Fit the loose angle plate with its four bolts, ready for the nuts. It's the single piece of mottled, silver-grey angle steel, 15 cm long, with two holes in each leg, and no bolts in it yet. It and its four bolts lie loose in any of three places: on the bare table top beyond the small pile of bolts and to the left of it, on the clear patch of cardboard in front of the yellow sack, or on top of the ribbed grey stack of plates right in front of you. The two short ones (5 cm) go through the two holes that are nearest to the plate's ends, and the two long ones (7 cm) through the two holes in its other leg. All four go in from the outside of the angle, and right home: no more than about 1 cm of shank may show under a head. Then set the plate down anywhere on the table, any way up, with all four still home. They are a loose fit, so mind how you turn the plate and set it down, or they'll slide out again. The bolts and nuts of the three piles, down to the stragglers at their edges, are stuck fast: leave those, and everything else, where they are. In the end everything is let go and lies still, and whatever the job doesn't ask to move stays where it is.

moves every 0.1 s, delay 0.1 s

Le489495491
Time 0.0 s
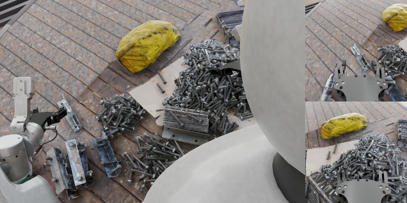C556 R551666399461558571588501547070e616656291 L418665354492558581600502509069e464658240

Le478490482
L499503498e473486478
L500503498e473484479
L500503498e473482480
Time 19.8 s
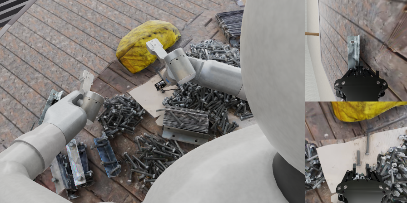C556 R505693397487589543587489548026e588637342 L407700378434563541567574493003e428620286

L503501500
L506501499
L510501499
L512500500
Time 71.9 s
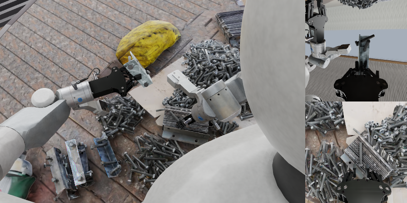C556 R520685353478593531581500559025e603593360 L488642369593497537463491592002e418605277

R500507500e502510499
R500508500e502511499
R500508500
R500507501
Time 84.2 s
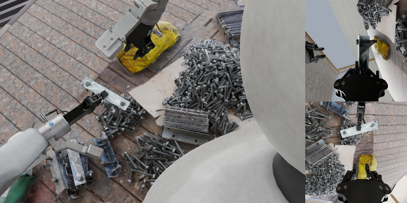C556 R481625372470594515426467558025e578551349 L462657364570504571473594521002e413604256

L474520503490492498497
L470521504488491497497
L474519502490493498497
L474518502490492497497
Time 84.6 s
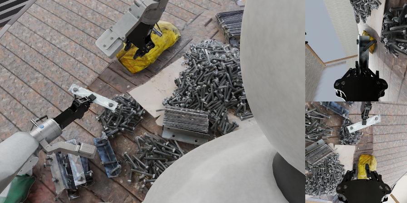C556 R481624373470594515426467558025e578551349 L450666366561513578477597502002e413604255

L470521503488491497497
L474518502490493498497
L474517503490492498497e501505497
L471520504488491497497e501505498
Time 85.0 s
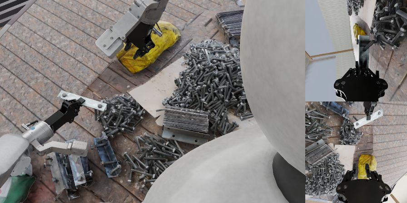C556 R481624373470594515426467558025e578551349 L440673367552523582482597485002e413604255

L474516502491492497497
L474517503491492497497
L472519504489491496497
L476516503491493498497
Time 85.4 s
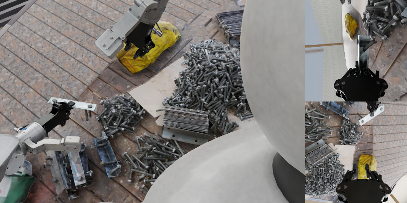C556 R481624373470594515426467558025e578551349 L429680368544532584490594469002e413606255

L480517503491494498497
L481519503491493497497
L482518502492493498497
L488515500493496499497
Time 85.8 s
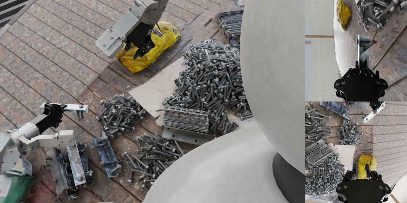C556 R481624373470594515426467558025e578551349 L420686370537541583498590456002e414607258

L494514500491498500497
L497514500489499500497
L499510501490500500497
L499506501493500500497
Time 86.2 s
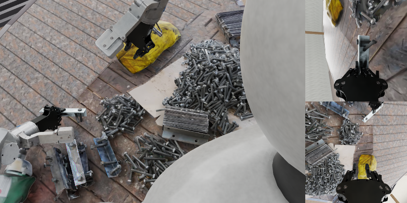C556 R481624373470594515426467558025e578551349 L418692370535552578500583444002e414607260

L499505501492500501497
L498507500489500501497
L498505502489500500497
L498503502492500500497
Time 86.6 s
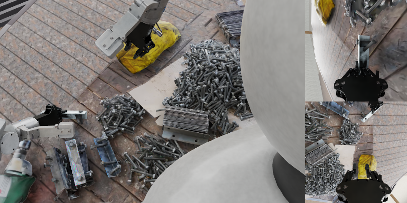C556 R481624373470594515426467558025e578551349 L419695370535561571500576435002e414606263

L499504501493500501497
L499505500492500501497
L499503501495500500497
L498501501
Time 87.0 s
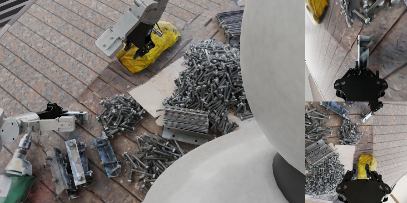C556 R481624373470594515426467558025e578551349 L419697370535569563500567426002e415606266

L498502499
L498501498
L499501498
L499501498
L499501498
L498501498
L498501498
L498501499
L498501499
L499501499
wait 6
L499501499500500500518
L499501499500500500518
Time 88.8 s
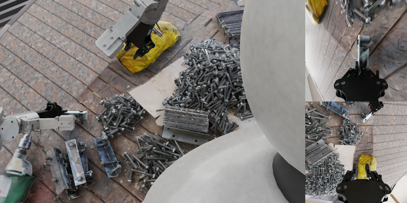C556 R481624373470594515426467558025e578551349 L418697371535570562500567426003e415606267

L499501499499500501515
hold
hold
L499501498
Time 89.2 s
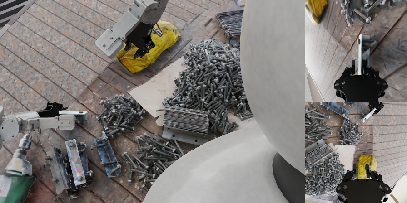C556 R481624373470594515426467558025e578551349 L418697371535570562499566425019e415606267

L499501498
hold
hold
L498497496
L496493492
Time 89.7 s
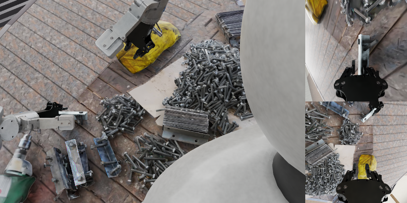C556 R481624373470594515426467558025e578551349 L418696370535571562499566425019e415605266

L491483486
L488476481
L487470483
L489467486
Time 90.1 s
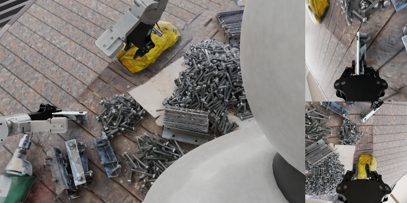C556 R481624373470594515426467558025e578551349 L415690364534571561499565424019e413601260

L491464489
L492464489
L495477495
L498490500
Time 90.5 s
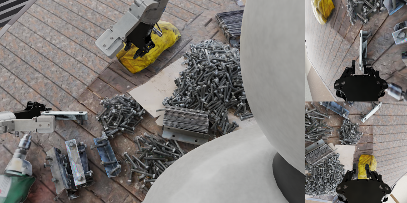C556 R481624373470594515426467558025e578551349 L412678359534571561499566424019e411596251

L501498501
hold
hold
hold
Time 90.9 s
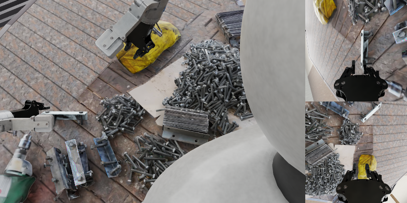C556 R481624373470594515426467558025e578551349 L412677358534571562499566425019e411596250

hold
hold
hold
hold
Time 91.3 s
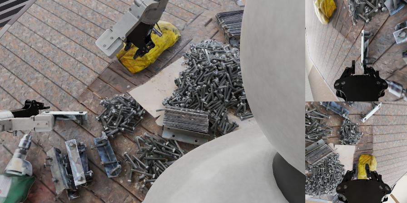C556 R481624373470594515426467558025e578551349 L412676359534571562499566425019e411596250

hold
hold
hold
hold
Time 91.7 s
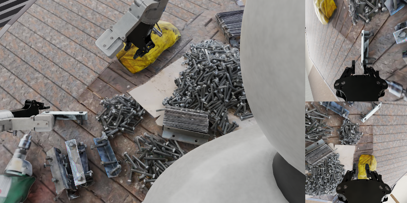C556 R481624373470594515426467558025e578551349 L412676359534571562499566425019e411596250

hold
hold
hold
hold
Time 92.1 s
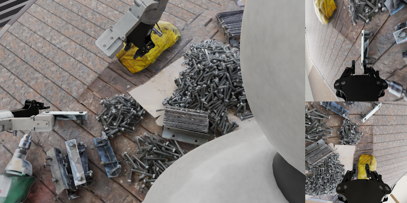C556 R481624373470594515426467558025e578551349 L412676359534571562499566425019e411596250

done
